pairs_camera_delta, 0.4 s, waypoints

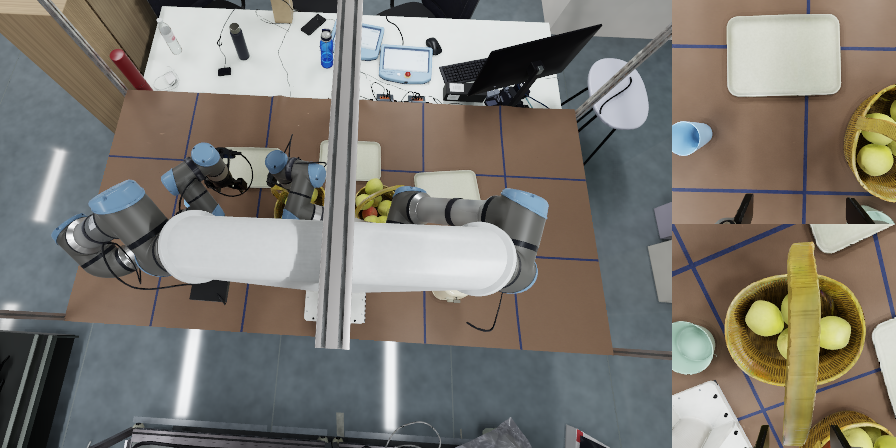R -118 -100 1412, 25 35 90, 41 -89 23, 60. L -418 -133 1397, 0 29 96, 100 6 -1, 87. Camera 1587, 0 -29 -96

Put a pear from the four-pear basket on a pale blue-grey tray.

R: position x=+2 y=+1 z=+2 rotation rx=+0.1 ry=+0.0 rz=+0.0 grip=-51 | L: position x=+0 y=+0 z=+0
